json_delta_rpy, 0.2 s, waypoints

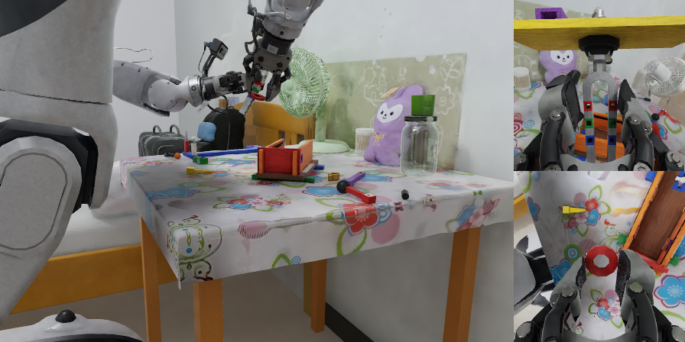R 349 -14 198, -3 62 -79, 91 -31 -28, 33. L 423 144 233, 83 -52 21, -55 -81 18, 39. Camera -22 -813 207, 41 89 -20, 91 -42 0

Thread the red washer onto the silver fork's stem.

{"right": {"position": {"x": 38.5, "y": -4.2, "z": 42.5}, "rotation": {"roll": 4.9, "pitch": 2.0, "yaw": -5.8}, "grip": 0.18}, "left": {"position": {"x": -34.9, "y": -23.9, "z": -60.2}, "rotation": {"roll": 13.3, "pitch": -11.4, "yaw": -0.3}, "grip": 0.23}}
